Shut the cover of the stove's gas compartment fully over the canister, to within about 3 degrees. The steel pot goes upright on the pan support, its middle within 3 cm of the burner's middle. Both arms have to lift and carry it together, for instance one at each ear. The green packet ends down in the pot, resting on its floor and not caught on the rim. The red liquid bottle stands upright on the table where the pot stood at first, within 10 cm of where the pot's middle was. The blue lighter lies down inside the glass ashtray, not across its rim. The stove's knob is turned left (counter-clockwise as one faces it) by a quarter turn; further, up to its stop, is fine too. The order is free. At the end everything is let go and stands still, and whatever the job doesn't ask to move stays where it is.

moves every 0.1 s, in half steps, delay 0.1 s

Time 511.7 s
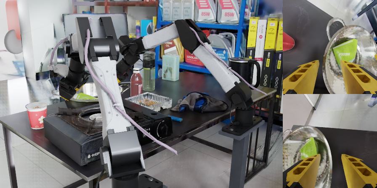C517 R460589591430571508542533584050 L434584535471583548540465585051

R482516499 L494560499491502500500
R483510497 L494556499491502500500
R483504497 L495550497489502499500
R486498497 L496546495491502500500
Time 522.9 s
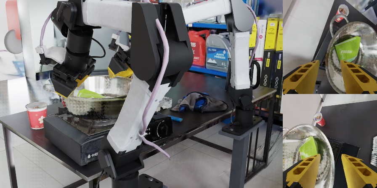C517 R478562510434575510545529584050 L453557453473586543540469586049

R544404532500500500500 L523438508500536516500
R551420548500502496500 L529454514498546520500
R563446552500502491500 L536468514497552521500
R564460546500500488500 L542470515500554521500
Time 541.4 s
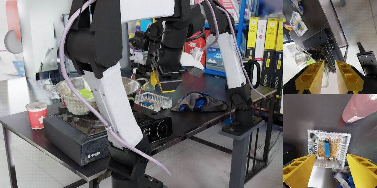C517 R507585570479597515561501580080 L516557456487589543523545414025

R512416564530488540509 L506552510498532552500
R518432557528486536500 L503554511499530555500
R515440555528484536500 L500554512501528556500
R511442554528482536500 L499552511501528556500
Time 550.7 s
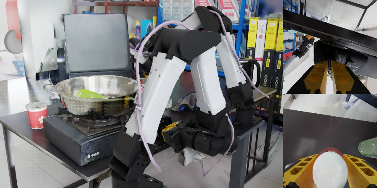C517 R496588600445578531552502585056 L520596476441511580425531441007

R480354511516500516490 L505500503551492430494
R465362496517498519490 L503500502549492429494
R456376477514498515490 L503500502554492425494
R443400458511498513490 L503500499561490413494
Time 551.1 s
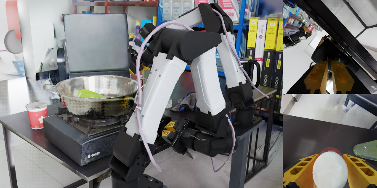C517 R494577599446578532552501585056 L520597476441510580449573454007

R433412452513498514490 L503500499565490406494
R434426453511500513490 L504500500567488402494
R437434457509502512490 L503500499568488401493
R437442462509504512490 L504500500569488399493
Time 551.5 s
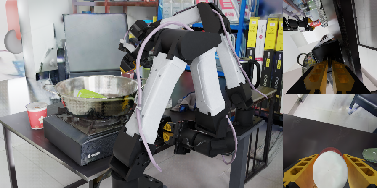C517 R484574590444577530548501588056 L520597476441510580481595475008

R434454462507504511490 L504500500569488399493
R432468461505504507490 L504498500550492427493
R432474461503504506490 L504498500531496453493
R435474461505504507490 L504498500515498474493
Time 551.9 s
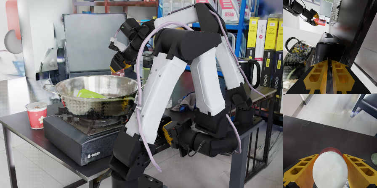C517 R473572580441575531547500588056 L520597476441510580527596508008

R435470461505506507490 L504498500508498486493
R435472461505506507490 L504498500504500489493
R434474462505504507490 L506498501504500489493
R443492467505504507490 L503498499501500494493
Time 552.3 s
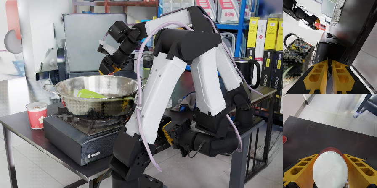C517 R462573570441575530546500589056 L520597476441510580532594512008

R450510474503506506490 L504498500
R466524490503506506490 L504498500
R478524502505506507490 L504498500
R492522509504506505490 L504498500
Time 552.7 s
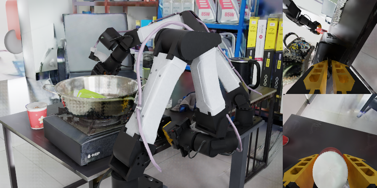C517 R455580564440574530545500589056 L520597476441510580534593513008

R504516509502506501490 L504498500
R503520506 L504498500
R501518507 L504498500
R501518507 L504498500
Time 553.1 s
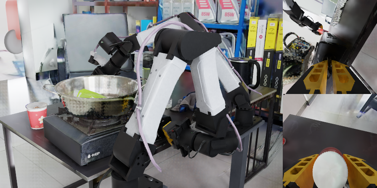C517 R454584565439573531547501589056 L520597476441510580534593513008

R503516506 L504498500
R503514506
R503512506
R501510507
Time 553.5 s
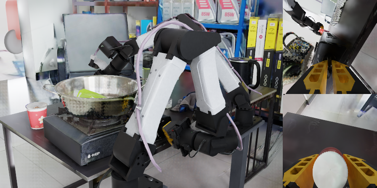C517 R454587564440573531547501588056 L520597476441511580535593513008

R501510507
R501506507
R503500506
R503500506
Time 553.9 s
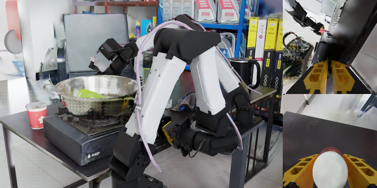C517 R454589565439573532547501588056 L520597476441512580535593513008

R503500506
R503500506
R503500506
R503500506
R503500506
R502500504
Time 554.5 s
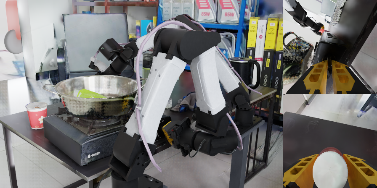C517 R454589565439573532547500588056 L520597476441512580535593512008

hold
hold
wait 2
R502500501501500498539 L500498500502500501519
R502500501501500498539 L500498500502500501519
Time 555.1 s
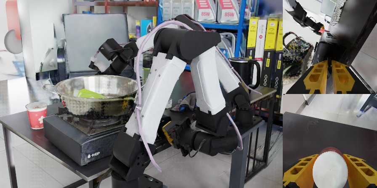C517 R454589565439573533548500588060 L520597476441512580535593512009

R500500500500500500531 L498500499502500501515
L488510493496500507500
L486516492493500508500
L484516491492500509500
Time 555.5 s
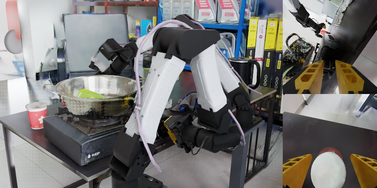C517 R454589565440572534548499588094 L522595477441511580538591516026

L486516492492500509500
R512480491 L498510483493500508500
R524462486 L510506474495500504500
R535440479 L531504469497500485500
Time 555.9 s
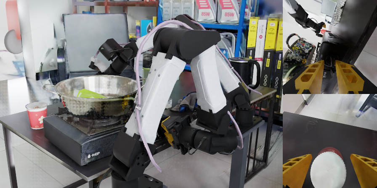C517 R455590565441573533548499588094 L519595475440510580528596509026

R537408475501498505500 L543500469500498463500
R533392475504498509500 L540498470494496458500
R530400476504498509500 L531494469485494462500
R526424475503498506500 L526492474484494468500
